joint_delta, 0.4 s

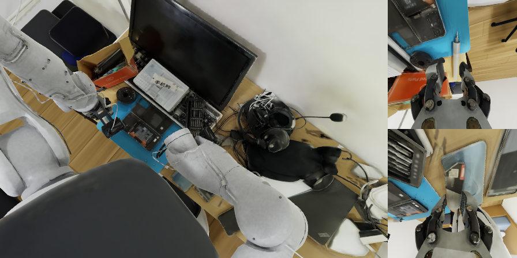R joints 13 -105 -43 -89 128 44 -22, 246 81 31, 0 0 -100, -18 -98 0, 32. L joints 110 29 -52 -135 67 -10 -23, 127 404 73, 1 3 -100, -100 9 0, 32. Camera 203 -11 1010, 14 16 -98, 75 -66 0

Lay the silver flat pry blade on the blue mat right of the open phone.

R505493509480516494477468 L500500500500500500500499
